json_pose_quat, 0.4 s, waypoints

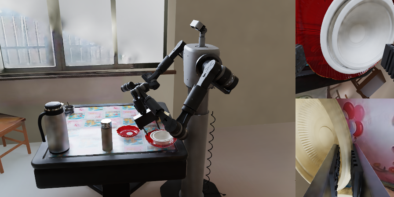R 341 -116 49, -53 10 -84, 83 -16 -54, 11. L 376 277 109, -42 -5 -91, -89 -17 42, 80. Camera 567 1775 878, -10 -93 -34, -99 11 0
{"right": {"position": [0.341, -0.116, 0.049], "rotation": [0.215, -0.739, -0.612, 0.182], "gripper": 0.011}, "left": {"position": [0.376, 0.277, 0.109], "rotation": [0.158, 0.751, -0.625, -0.146], "gripper": 0.080}}

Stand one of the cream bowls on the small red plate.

{"right": {"position": [0.339, -0.113, 0.077], "rotation": [0.216, -0.737, -0.614, 0.183], "gripper": 0.007}, "left": {"position": [0.376, 0.277, 0.108]}}
